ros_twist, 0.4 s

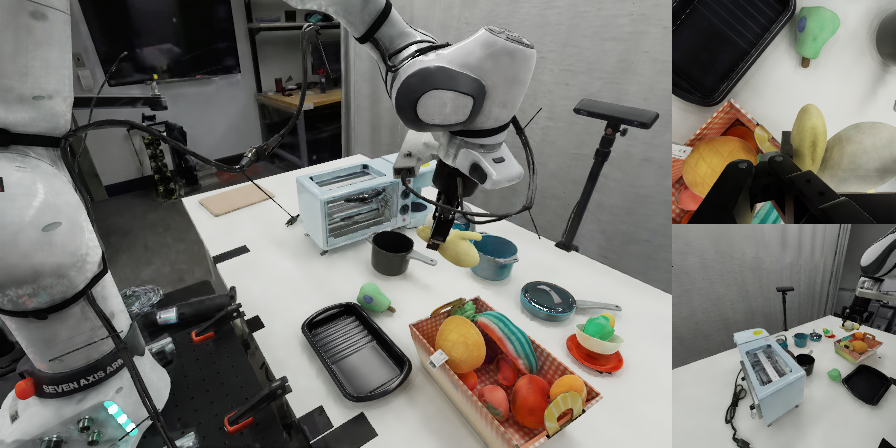R 567 -69 257, 0 25 -97, 77 62 16, 68. Camera 120 -461 615, 44 75 -50, 85 -53 -4

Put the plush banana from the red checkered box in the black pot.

twist: {linear: {x: 0.051, y: 0.108, z: -0.001}, angular: {x: 0.02, y: 0.11, z: -0.31}}
gripper: {position: 0.028}
